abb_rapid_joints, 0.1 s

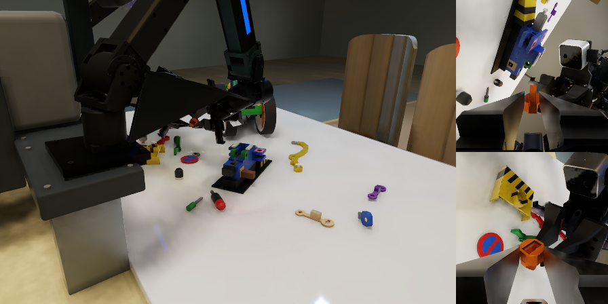R joints 16 135 70 -26 -57 22, 304 -9 126, -25 82 -52, 26 57 78, 24. L joints -13 143 41 73 62 89, 316 19 116, 17 -95 -26, 53 -13 84, 18. Camera -146 -737 383, 56 74 -37, 79 -61 0
T_ROB_R: MoveAbsJ [16.4,134.7,70.4,-26.1,-56.8,21.8], vmax, fine, tool0;
T_ROB_R: g_MoveTo 23.7;
T_ROB_L: MoveAbsJ [-12.8,143.0,40.5,73.2,62.2,89.1], vmax, fine, tool0;
T_ROB_L: g_MoveTo 17.6;

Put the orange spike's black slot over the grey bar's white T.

T_ROB_R: g_MoveTo 12.4;
T_ROB_L: MoveAbsJ [-11.1,142.2,39.6,71.6,64.6,90.8], vmax, fine, tool0;
T_ROB_L: g_MoveTo 17.4;
